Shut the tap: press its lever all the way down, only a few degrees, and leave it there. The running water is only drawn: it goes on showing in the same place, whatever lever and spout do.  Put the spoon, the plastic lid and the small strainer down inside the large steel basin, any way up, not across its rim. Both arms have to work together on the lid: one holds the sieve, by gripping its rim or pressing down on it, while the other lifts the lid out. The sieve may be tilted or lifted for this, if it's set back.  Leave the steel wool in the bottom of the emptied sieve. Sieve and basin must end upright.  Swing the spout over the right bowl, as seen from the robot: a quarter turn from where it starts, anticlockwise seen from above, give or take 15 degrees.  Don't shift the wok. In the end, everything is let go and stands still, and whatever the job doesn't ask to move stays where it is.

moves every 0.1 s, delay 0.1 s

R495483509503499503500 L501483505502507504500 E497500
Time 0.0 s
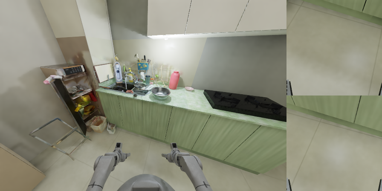C530 R560720347498587549600501501119e552611231 L454719348504587549600496500119e439612231 E500530

R489467517507498507500 L500466509503514508500
R488461518508498509500 L497460510503517509500
R489462516508498508500 L495460510503517510500
R488462517507498508500 L495460511504517510500
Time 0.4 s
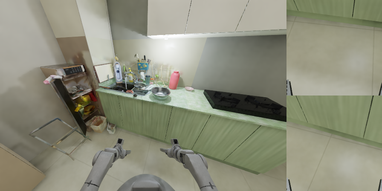C530 R555707354489581557599510504119e554611229 L456706351506586551598505481119e431610232 E500530

R488462517507498508500 L496459513504517510500
R488461518507497507500 L496459513504516510500
R488461518506496506500 L496457514504516510500
R488461518505495505500 L497457514504517510500
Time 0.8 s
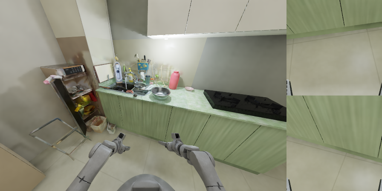C530 R550691362478573564597520510119e556612229 L456690355508584554589518458119e418605237 E500530

R488459521504495504500 L497457515504517511500
R488458522503494502500 L498457515505517511500
R488457522503493501500 L499456516505517510500
R487457522503493500460 L501456515504516510500
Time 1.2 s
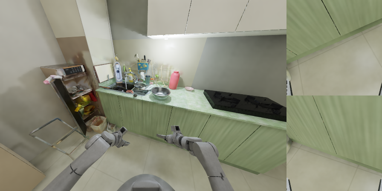C530 R545675369470569566595524518119e560613235 L458674359511582556573532439119e404596248 E500530

R486457522502492500460 L502455516505516510500
R486457522501491499460 L503454517506516510460
R488456523500490497461 L505455517505517511460
R487456523499489495471 L506453518505517510460
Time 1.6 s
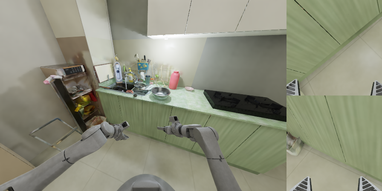C530 R539659377463569563593523529053e566612248 L462658363515581556551543425087e394583260 E500530

R490455524499489494495 L505450521506516510480e487460530
R497456524497488489500e585455574 L510452519506516510490
R500448528496486487500e581438587 L513451519506517509500
R504442531495486485500e572422595 L514448521507517509500
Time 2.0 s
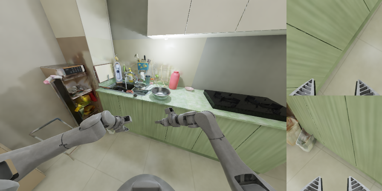C530 R530647382456571555588521543034e582605266 L467642367517581556526551418055e389568273 E500530

R511437537496487483500e558408596 L515449521507516509500
R516434541497488483500e542400590 L516448520506516509500
R523446538500495488500e528424558 L509465515505510505500
R516445538501495491500e511430549 L509465515505510505500
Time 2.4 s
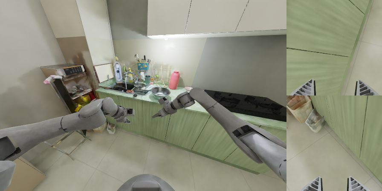C530 R525633387459581541580512558034e597582293 L473625373521580556501557418055e388554282 E500530

R503448534500491491500 L515463512504514508500
R495446531499489491500 L517453517505517509500
R491443530499489491500 L519452518506517509500
R490441530500489491500 L519453517506517509500
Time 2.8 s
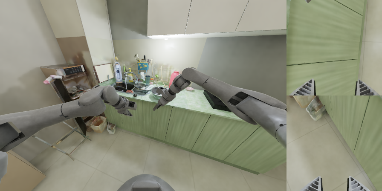C530 R526619395465589531573505569034e597556310 L479611377524580555478560423055e389545286 E500530

R492457521501494496500 L512470511503510505500
R493476511 L504488505502503501500e501487504
R500496504 Le499492501
L498497502
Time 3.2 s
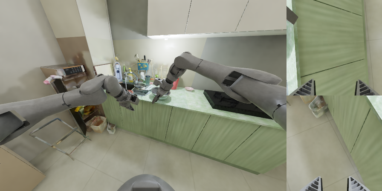C530 R527603400468590528568501574034e593536316 L486598379526579555465561429055e393536288 E500530

hold
hold
hold
hold
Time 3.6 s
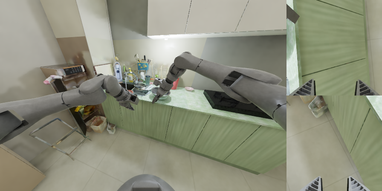C530 R527603400468590528568501574034e593536316 L486598379526579556465561429055e393535289 E500530

hold
B504503499
B509505498
B513507497
B516510497
B518511497
B518512497
B519512497
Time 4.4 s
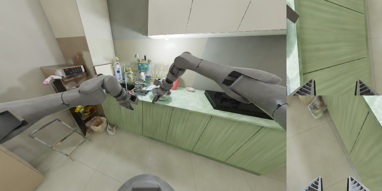C529 R526606403468590528568501573034e591539319 L484601382526579556465561429055e391538292 E500530

B519512496
B519512496
B519512496
B519512496
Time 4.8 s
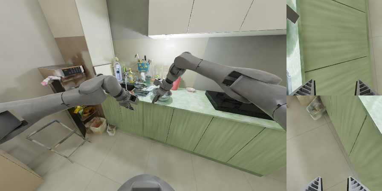C529 R525603404468590529569501572034e589536318 L483598383527579555464561430055e389535294 E500530

B519512496
B518512496
B518512496
B518512496
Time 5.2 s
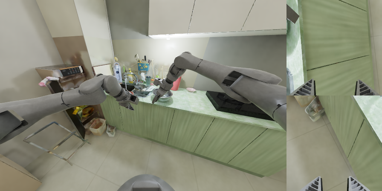C530 R528607401468590528568501573034e593541316 L486603379526579556465561429055e393539289 E500530

B519512496
B519512496
B519512496
B519512496
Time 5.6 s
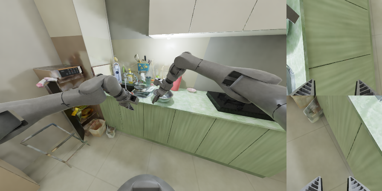C529 R523604403468590529569501572034e588537317 L481599382527579555464561430055e387536293 E500530

B519512496
B519511496
B519511496
B518512496
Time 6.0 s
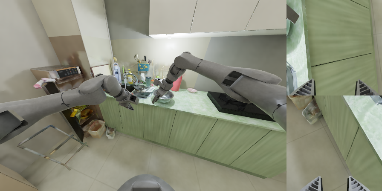C530 R524606402468590529568501573034e589539317 L482601381526579556465561429055e388538291 E500530

B518512496
B518512496
B519512496
B519512496
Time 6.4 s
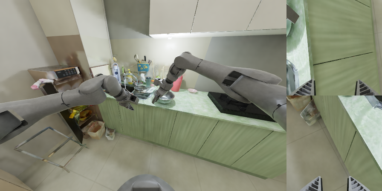C530 R524604404468590528568501574034e590537319 L482599382526579556466561429055e390536291 E500530

B519512496
B519512496
B519512496
B518512496
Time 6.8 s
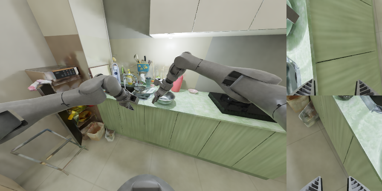C530 R525604401468590529569501573034e590538316 L483599381526579555465561429055e390536291 E500530

B518512496
B518512496
B519512497
B519512496
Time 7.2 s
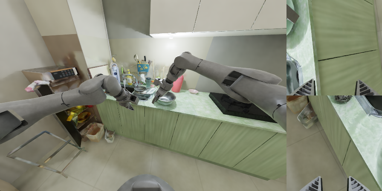C530 R523606403468590529568501573034e588540319 L481602382526579556465561429055e388538292 E500530

B519512496
B519512496
B519512496
B518512496
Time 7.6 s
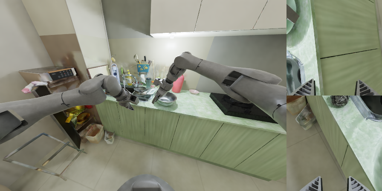C530 R528604401468590529568501573034e593537316 L486599380526579556465561429055e393536290 E500530

B518512496
B518512496
B519512496
B519512497
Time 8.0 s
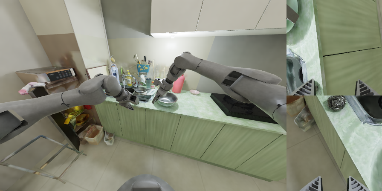C530 R521605399468590528568501573034e586538314 L479600378526579556465561429055e386537287 E500530

B519512497
B519512496
B519512496
B518512496
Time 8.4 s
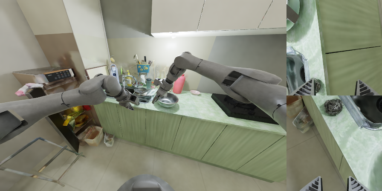C529 R525602406468590528567501574034e591535322 L484597385526579556466561429055e391534293 E500530

B518512496
B518512496
B519512496
B519512496
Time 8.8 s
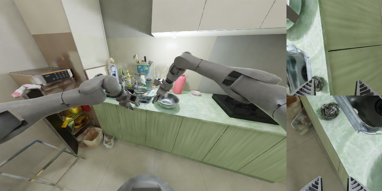C529 R524604401468590528568501573034e590537316 L483599380526579556465561429055e390536289 E500530

B519512496
B519512496
B518512496
B518512496
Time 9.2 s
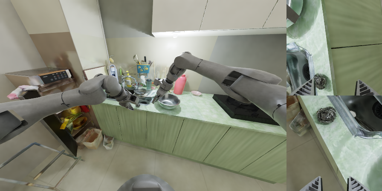C529 R525603402469590529570501572034e588536315 L483598381527579555463561430055e388535293 E500530

B518512496
B519512496
B519512496
B519512496
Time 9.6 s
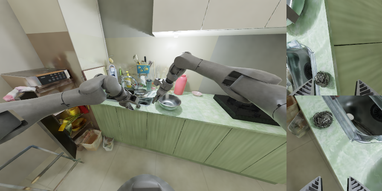C530 R522604404468590528568501573034e587537319 L480599383526579556465561429055e387536292 E500530

B519512496
B518512496
B518512497
B518512497
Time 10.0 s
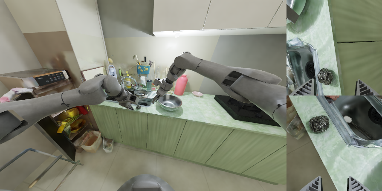C530 R525606402468590528567501574034e591539318 L484601381526579556466561429055e391538290 E500530

B518512496
B519512496
B519512496
B519512496
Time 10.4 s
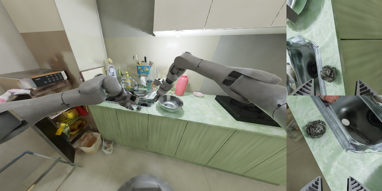C530 R526605403468590528567501574034e592538319 L484600381525579556466561429055e392537290 E500530

B519512496
B519512496
B518512496
B518512496
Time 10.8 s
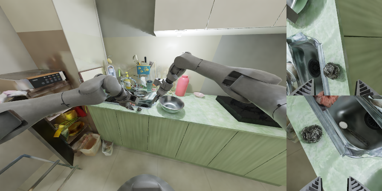C530 R525606407468590528567501574034e590539323 L483601385526579556466561429055e390538294 E500530

B518512496
B518512496
B519512496
B519512496
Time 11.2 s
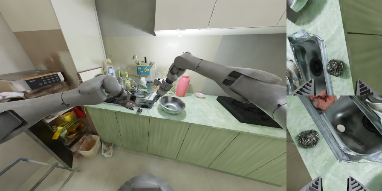C529 R525604403468590529568501573034e590537318 L483599382526579555465561429055e390536292 E500530

B519512496
B519512496
B518512496
B518512496
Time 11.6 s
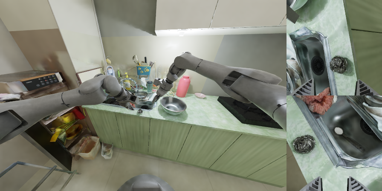C529 R526604404468590528567501574034e592537320 L484599382525579556466561429055e392536291 E500530

B518512496
B518512496
B519512496
B519512496
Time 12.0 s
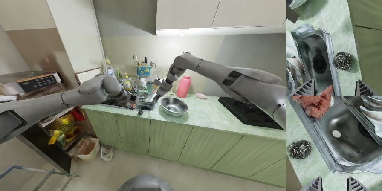C530 R525606401468590529568501573034e590539316 L483601380526579556465561429055e390538289 E500530

B519512496
B519512496
B518512496
B518512496
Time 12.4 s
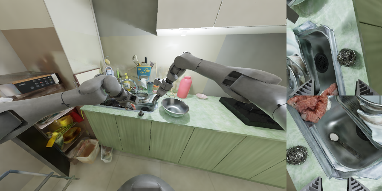C530 R528609399468590528567501574034e594542315 L486604378525579556466561429055e394541286 E500530

B518512497
B518512497
B518512496
B519512496
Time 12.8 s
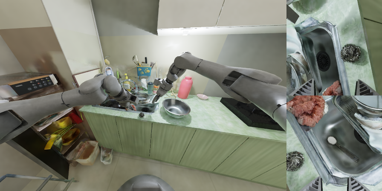C529 R522605406468590528568501574034e587538322 L480600385526579556465561429055e387537294 E500530

B519512496
B519512496
B519512496
B518512496
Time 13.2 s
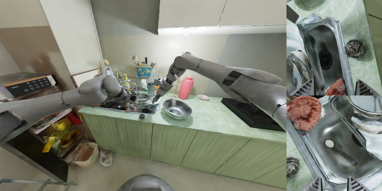C530 R524610400468590528568501574034e590543315 L483605379526579556465561429055e390542288 E500530

B518513496
B518513496
B518513496
B518512496
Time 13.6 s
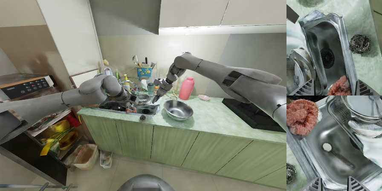C529 R529603400468590528567501574034e595536316 L487598378525579556466561429055e395535287 E500530

B519512496
B519512496
B519512496
B519512496
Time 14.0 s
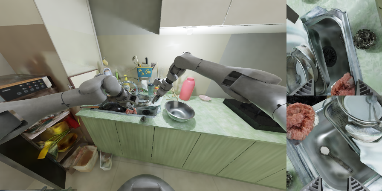C530 R524606401468590529568501573034e589539316 L482601380526579556465561429055e389538290 E500530

B518512496
B518512496
B518512496
B518512496
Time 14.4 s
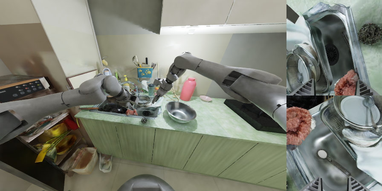C530 R526607405468590528568501574034e591540321 L484602384526579556465561429055e391539293 E500530

B518512497
B518512496
B518512496
B519512496
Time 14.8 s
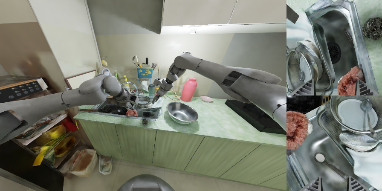C530 R524605401468590528567501574034e590538317 L482600380526579556466561429055e390537289 E500530

B519512496
B519513496
B519513496
B518513496
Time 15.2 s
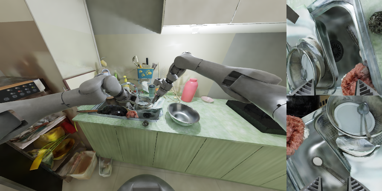C530 R524604404468590529568501573034e590538319 L483600383526579556465561429055e389536292 E500530

B518512496
B518512496
B518512497
B518512496
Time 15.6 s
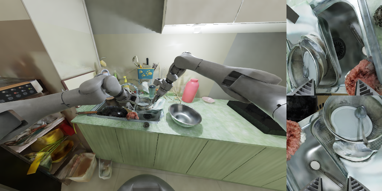C530 R524605398468590528568501574034e590538314 L482600377526579556466561429055e390537286 E500530

B518512496
B518512496
B519512496
B519512496
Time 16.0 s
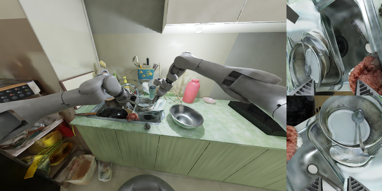C529 R523603402468590528567501574034e589537318 L481598381525579556466561429055e389535289 E500530

B519512496
B518512496
B518512496
B518513496
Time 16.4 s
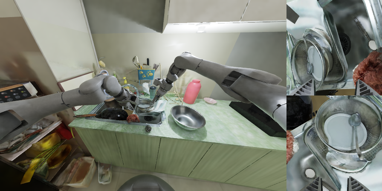C530 R521606404468590528568501573034e586539319 L479601382526579556465561429055e386538292 E500530

B518513496
B518513496
B518512497
B518512496
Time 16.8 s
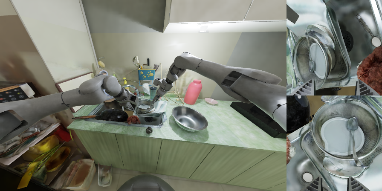C530 R519607402468590529568501573034e584540317 L477602381526579556465561429055e383539290 E500530

B519512496
B519512496
B519512496
B518512496
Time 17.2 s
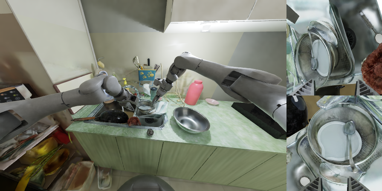C529 R525604402468590529568501573034e589537317 L483599381526579555465561429055e389536291 E500530

B518512496
B514510498
B510507499
B506505499
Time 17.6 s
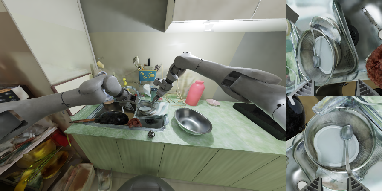C529 R524604404468590528568501574034e589538319 L482600383526579556465561429055e389536292 E500530

hold
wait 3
B506502498
B511502496
B515502495
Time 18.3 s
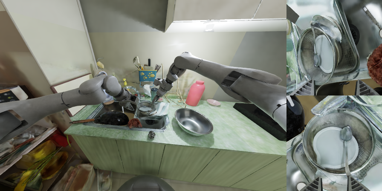C529 R526604402468590529568501573034e591538317 L484599381526579556465561429055e390536291 E500530

B518501495
B520501495
B521500495
B516499496
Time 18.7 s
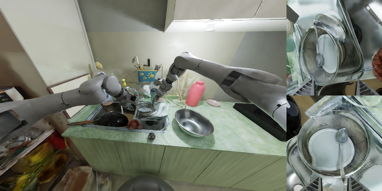C530 R526606400468590529568501573034e591539315 L484601379526579556465561429055e391538289 E500530

B512499497
B507499498
hold
hold
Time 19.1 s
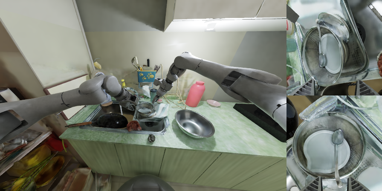C530 R524607406468590529568501573034e589540321 L482602385526579555465561429055e389539295 E500530

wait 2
R496507500e497501501
R487523502497499500500e488502505
R478541506495500499500e475503508
R477546513497501498500e468502510
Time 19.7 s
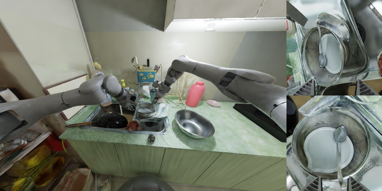C530 R522614406469592525568503573034e586541322 L482602385526579556465561429055e388539295 E500530

R482541518499501498500e467502508
R490529522501501497500e471501506
R492515516e479499504
R493503508e491499502
